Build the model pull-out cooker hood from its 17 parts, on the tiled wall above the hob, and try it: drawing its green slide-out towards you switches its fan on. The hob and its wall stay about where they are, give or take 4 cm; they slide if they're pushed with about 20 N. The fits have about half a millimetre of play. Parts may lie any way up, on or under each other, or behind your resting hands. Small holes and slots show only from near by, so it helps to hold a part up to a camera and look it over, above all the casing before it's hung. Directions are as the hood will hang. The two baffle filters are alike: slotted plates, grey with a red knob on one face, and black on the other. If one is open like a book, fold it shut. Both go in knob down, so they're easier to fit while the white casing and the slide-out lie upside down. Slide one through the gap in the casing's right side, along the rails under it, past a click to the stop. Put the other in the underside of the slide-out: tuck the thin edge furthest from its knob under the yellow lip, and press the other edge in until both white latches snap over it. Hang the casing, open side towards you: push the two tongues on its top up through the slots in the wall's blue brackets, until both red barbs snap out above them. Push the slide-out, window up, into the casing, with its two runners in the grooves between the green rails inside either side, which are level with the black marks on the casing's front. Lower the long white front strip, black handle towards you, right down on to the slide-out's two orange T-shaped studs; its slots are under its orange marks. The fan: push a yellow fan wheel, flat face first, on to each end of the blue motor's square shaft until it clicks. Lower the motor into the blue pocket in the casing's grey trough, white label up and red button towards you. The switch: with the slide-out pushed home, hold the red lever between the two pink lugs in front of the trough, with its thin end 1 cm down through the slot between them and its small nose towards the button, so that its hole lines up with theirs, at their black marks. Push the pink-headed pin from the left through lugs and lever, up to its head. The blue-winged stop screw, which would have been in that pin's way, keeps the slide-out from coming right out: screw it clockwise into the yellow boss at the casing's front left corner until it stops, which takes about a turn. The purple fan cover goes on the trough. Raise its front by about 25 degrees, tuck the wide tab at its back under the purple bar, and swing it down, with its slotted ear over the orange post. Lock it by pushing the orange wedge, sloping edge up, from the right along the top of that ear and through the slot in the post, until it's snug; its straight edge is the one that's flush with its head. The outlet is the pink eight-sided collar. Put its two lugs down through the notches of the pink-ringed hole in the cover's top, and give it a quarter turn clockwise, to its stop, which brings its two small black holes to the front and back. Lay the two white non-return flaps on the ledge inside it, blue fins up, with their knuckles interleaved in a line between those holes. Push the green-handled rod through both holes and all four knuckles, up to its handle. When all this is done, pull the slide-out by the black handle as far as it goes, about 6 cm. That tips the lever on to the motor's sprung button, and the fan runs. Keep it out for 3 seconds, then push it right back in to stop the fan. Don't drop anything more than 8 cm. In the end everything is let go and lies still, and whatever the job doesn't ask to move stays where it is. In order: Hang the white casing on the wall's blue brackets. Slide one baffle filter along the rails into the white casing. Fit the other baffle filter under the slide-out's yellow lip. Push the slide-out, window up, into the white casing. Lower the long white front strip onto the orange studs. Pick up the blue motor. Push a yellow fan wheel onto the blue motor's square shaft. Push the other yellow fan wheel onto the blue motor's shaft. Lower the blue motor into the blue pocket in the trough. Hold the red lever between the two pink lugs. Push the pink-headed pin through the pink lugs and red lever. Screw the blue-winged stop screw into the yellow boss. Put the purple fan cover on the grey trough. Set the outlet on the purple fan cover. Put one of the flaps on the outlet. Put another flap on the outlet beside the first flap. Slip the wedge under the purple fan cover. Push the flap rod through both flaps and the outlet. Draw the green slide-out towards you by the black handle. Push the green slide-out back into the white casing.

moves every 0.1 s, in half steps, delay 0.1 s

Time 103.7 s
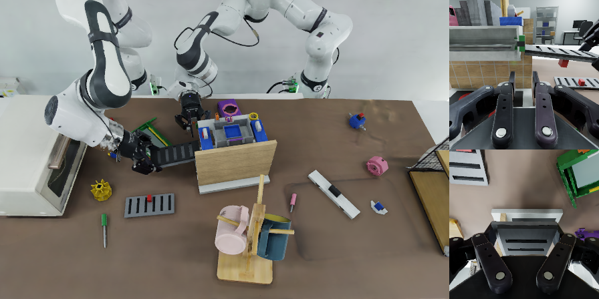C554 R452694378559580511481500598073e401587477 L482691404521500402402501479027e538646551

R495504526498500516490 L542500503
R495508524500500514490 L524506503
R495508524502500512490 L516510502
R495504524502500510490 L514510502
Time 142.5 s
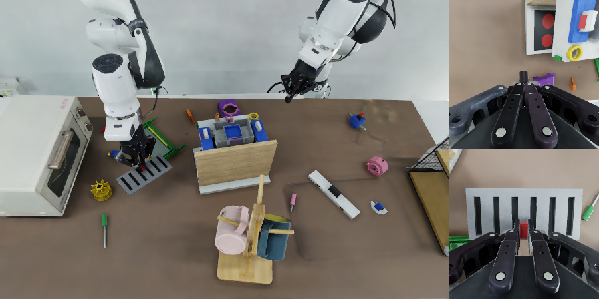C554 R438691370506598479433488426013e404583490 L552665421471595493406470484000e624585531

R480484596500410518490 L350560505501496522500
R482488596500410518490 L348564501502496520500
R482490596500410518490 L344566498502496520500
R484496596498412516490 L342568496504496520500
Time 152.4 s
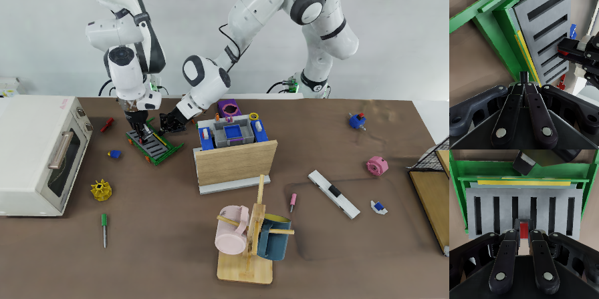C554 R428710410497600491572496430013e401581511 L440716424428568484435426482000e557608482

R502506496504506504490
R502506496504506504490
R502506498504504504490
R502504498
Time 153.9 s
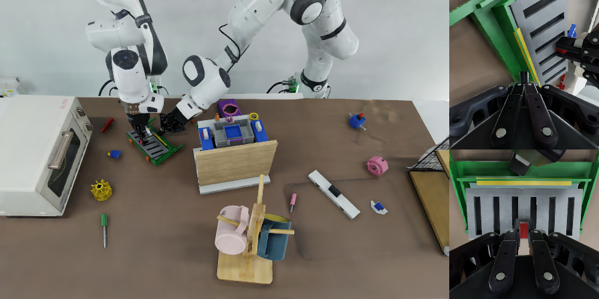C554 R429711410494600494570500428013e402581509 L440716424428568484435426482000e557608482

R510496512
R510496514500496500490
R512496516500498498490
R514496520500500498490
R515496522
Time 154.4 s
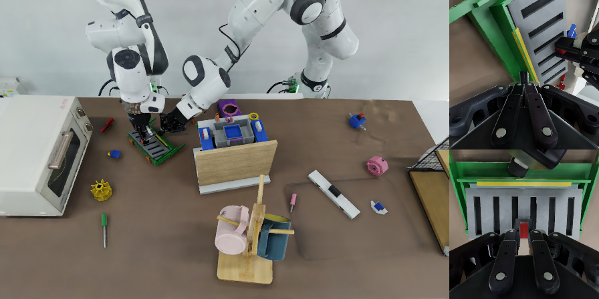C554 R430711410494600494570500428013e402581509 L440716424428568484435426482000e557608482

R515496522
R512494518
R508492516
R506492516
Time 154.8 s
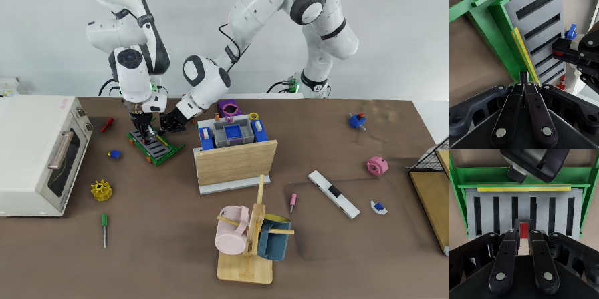C554 R431711411494600494570500428013e403581509 L440716424428568484435426482000e557608482

R506492516
R506492516
R506492516
R506492516
R502492512
R502494510
R504496508
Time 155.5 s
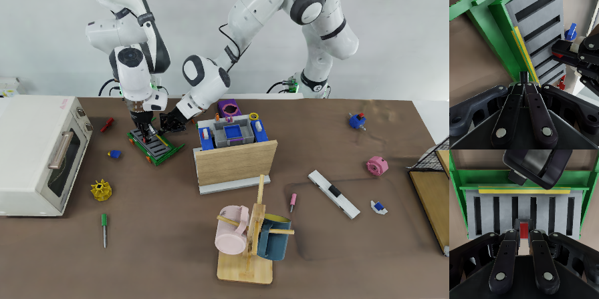C554 R431711412494600493570499428013e402581510 L440716424428568484435426482000e557608482

R504498506 L502500496
R506500504 L504500496
R506500504 L504500494
R506500504 L504500494
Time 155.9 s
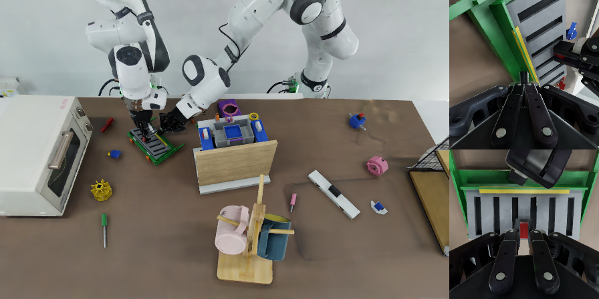C554 R431710413495600493569499428013e402581511 L440716425428568484435427482000e557608482

R506500504 L504500494
R506500502 L504500494
R504502502 L504500494
R504502502 L504500494
R504502502 L502500494
R504502502 L502500496
R504502502 L502500496
R504504502506498494490 L502500496
R504506502512498488490 L502500496
R502510500516498484490 L502500496
R502512498518498484490 L502498494
R502514496520498484490 L500498494
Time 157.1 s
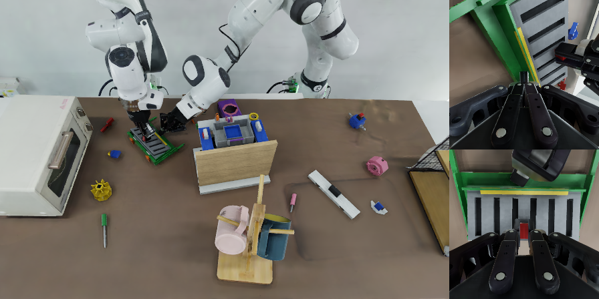C554 R431710414502600498569497427013e401581511 L440716425428568484434427482000e557608482

R500518492520498484490 L500496494
R500522490522498483490 L500496494
R500526488524496483490 L500496494
R500528488524496483490 L500496494
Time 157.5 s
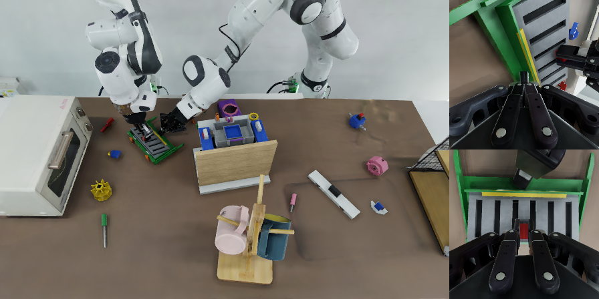C554 R431710414511599505568496427013e400581508 L441716425428568484434427482000e557608482

R498530488524496483490 L498496494
R500530488524496483490 L498496494
R500530488524498483490 L498494494
R500530490518498488490 L498494494
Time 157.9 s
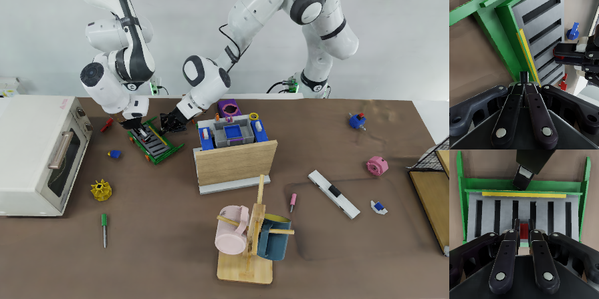C554 R431711414521597514568496427013e400581503 L441716425429568484434427482000e557608482

R500532490514498494490 L498494494
R498532492510498500490 L502490502
R498534494508498502490 L504486508
R498534496506498502490 L510482514
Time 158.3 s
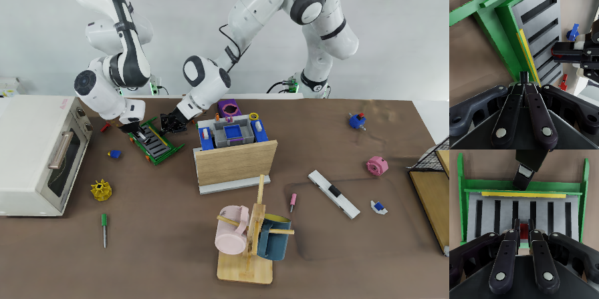C554 R431712413525595518568496427013e400581499 L441717424429568484434427482000e557608482

R498532496506498502490 L514478518
R496532496506498502490 L529462527
R494532494506498502490 L543444533
R490532492506500502490 L557428537
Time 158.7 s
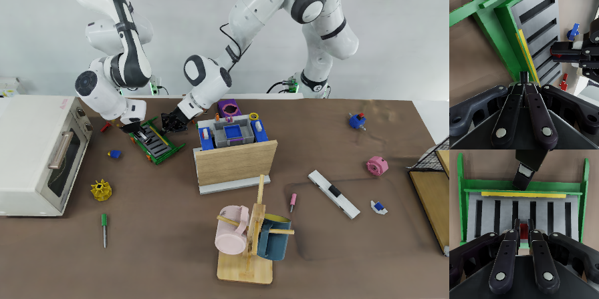C554 R432712414525595519569496427013e400582498 L442716425429568484434427481000e559606482

R486530488 L567422544
R484530486 L575424552
R482530486 L577430560
R482530486 L561452555
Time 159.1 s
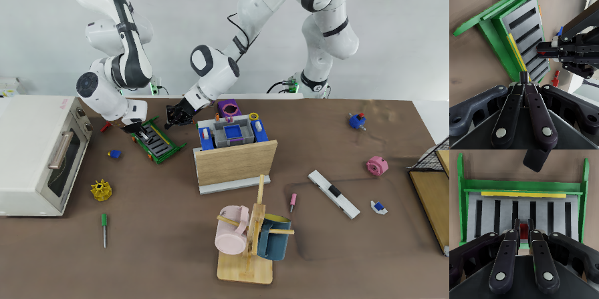C554 R433713414525595520569497428012e401582498 L449705426428567482435426482000e565600486

R482530488 L543472549
R482530488 L525490541504504498500
R482530488 L515500536504504498500
R482528488 L509502532504504498500
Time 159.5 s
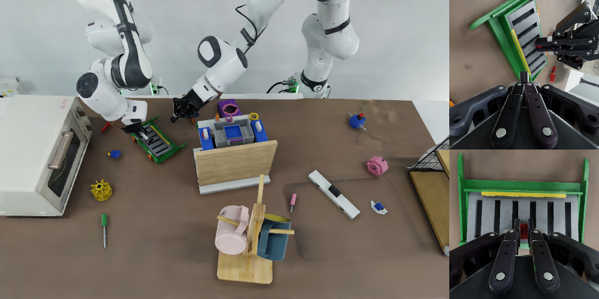C554 R433713414525595520569497428013e401582497 L454701429429568481435426481000e571594490

R482528488 L507500526
R482528488 L506494516
R482528488 L504492508
R482528488 L502492502
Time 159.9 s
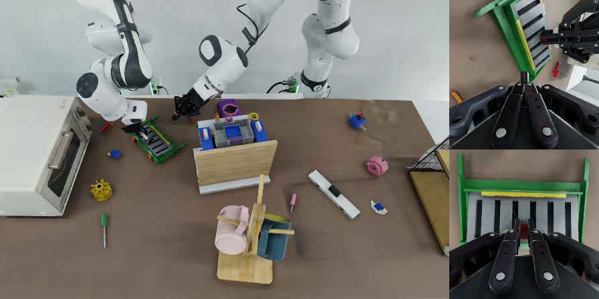C554 R433713414525595520569497428012e401582497 L455701432429568484434427481000e572594491

R482528488
R482528488
R482528488 L498502498
R482528488 L498504498
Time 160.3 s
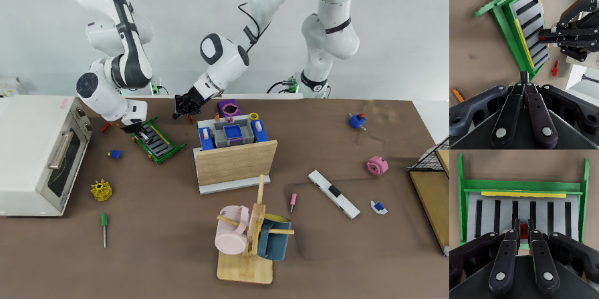C554 R433713414525595520569497428012e401582497 L456700432429568484434427481000e572593491

R482528488 L498504498
R482528488 L498504498
R482528488 L498504498
R482528488 L498504498
R482528488 L498504498
R482528488 L498504498
R482526488 L498504498
R482524490 L498504498
R482522490 L498504498
R482520492 L498504498
R484522490 L498504498
R486524490 L498504498
R486524488 L498504498
R486526488 L498502498
R486530488
R486532488 L496500498
R484536488 L496498498
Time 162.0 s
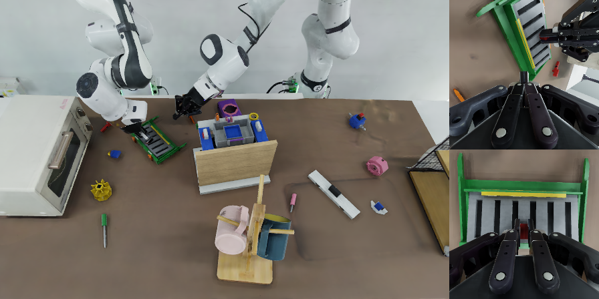C554 R433713414526594521569497428012e401582497 L456701432429568484434427481000e572593491

R484538488 L496498498
R484538488 L496498498
R484538488 L496498498
R484538488
R484538490
R484538490
R484536490
R484536490
R484536490
R484536490
R484536490
R484536490
R484536490
R484536490
R500500500500500500490
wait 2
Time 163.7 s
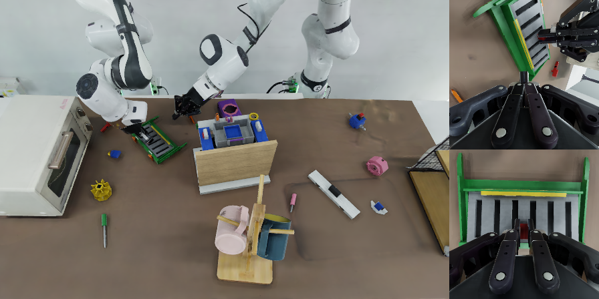C554 R434713414526594521569497428012e401582497 L455701432429568484434427481000e572593491

R492500494
R486500492
R486500492
R486500492
R484502490
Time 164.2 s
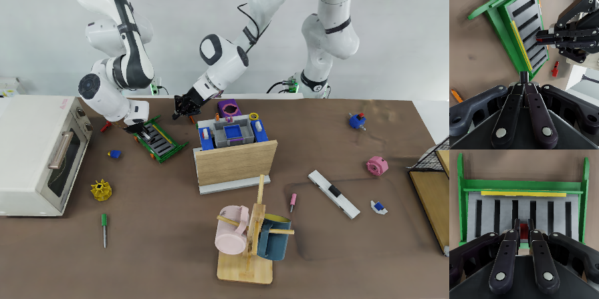C554 R435713415526594522569497428012e401582497 L455701432429568484434427481000e572593491

R482504490
R482506490
R484506490498500504490
R484508490
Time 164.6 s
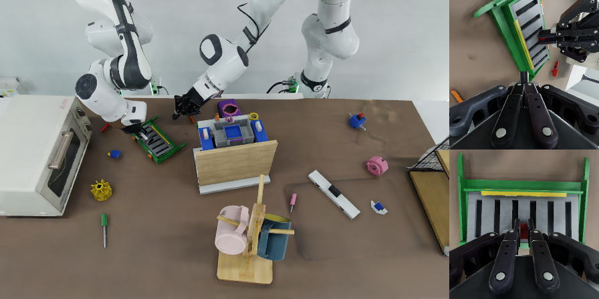C554 R433713414527594521568497427012e401582497 L455701432429568484434427481000e572593491

R484510490
R482512490498498506490
R480512488498498506490
R478514487498498508490
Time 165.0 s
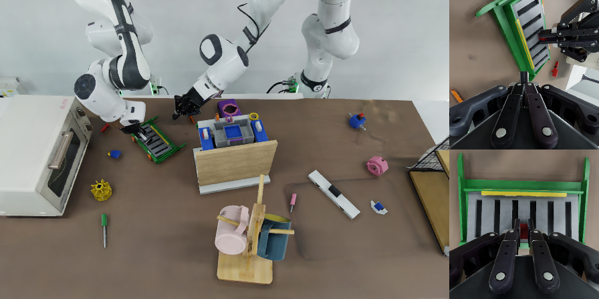C554 R432713414527594521568497427012e401582497 L455701432429568484434427481000e572593491

R476516485498498508490
R478518485498498508490
R480518484498498508490
R482520484498498508490
R482522482498498508490
R482524482498498508490
R482528484498498508490
R480530484498498508490
R480534484498498508490
R480536484498498508490
R480540484498498508490
R480538484498498508490
R480538484498498508490
R480538484498498508490
R480538484498498508490
R480538484498498508490
R480538484498498508490
R480538484498498508490
R480538484498498508490
R480538484498498508490
R480538484498498508490
R480538484498498508490
R480538484498498508490
R480538484498498508490
R500500500500500500490
hold
hold
hold
R498502500
R498506498500498502490
R496508498
R496510496500498504490
R494512496
R492514496500496506490
R494516494500496506490
R494518492500496506490
R496520492500496506490
R498520490500496506490
R496524490500496506490
R496528492500496506490
R496532492500496506490
R496536492500496506490
R494538492500496506490
R494542492500496506490
R494542492500496506490
R494542492500496506490
R494542492500496506490
R494542492500496506490
R494542492500496506490
R494542492500496506490
R494542492500496506490
R494542492500496506490
R494542492500496506490
R494542492500496506490
R494542492500496506490
R494542492500496506490
R494542492500496506490
R500500500500500500490
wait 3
R500496500500500500533
